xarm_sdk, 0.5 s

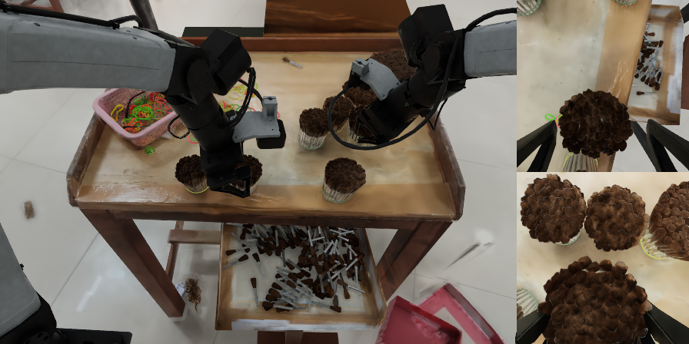R 405 -160 63, 31 36 -88, 75 -66 0, 59. L 298 69 63, 5 -31 -95, -98 -21 2, 89. Camera -80 -2 554, 61 6 -79, 6 -100 -3
right.set_servo_cartesian([404.5, -159.5, 63.3, -179.9, -28.1, 48.9])
right.set_gripper_position(511)
left.set_servo_cartesian([297.9, 68.6, 62.9, 178.6, -18.4, -77.4])
left.set_gripper_position(770)

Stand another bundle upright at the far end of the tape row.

right.set_servo_cartesian([306.6, -203.1, 70.8, -180.6, -29.4, 31.9])
right.set_gripper_position(296)
left.set_servo_cartesian([390.2, -28.2, 118.0, 181.1, -33.0, -50.2])
left.set_gripper_position(834)
